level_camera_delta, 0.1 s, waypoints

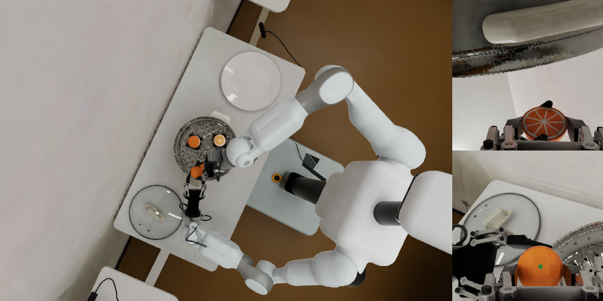R -115 1161 -48, -57 78 -27, -13 24 96, 53. L -116 1162 -48, 12 -22 97, -98 -16 8, 53. Camera 1466, 1 100 4, 100 -1 0

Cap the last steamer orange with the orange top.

R500501500501500500494 L499500500499500500515
